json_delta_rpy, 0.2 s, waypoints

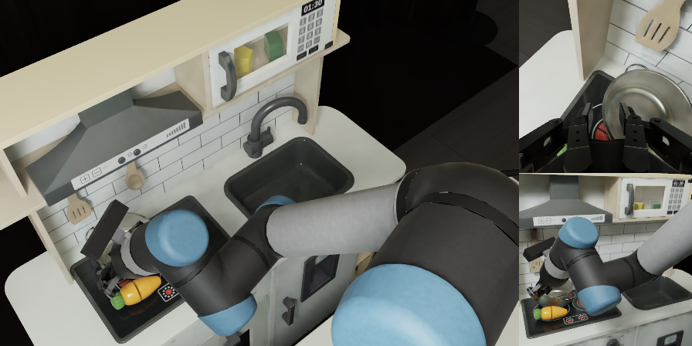R 461 271 63, 58 22 -78, 50 -86 12, 32. Camera -91 380 914, 50 -40 -77, -62 -78 0

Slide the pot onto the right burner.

{"arm": {"position": {"x": 5.3, "y": 3.1, "z": -6.2}, "rotation": {"roll": -0.2, "pitch": -0.2, "yaw": 0.2}}}
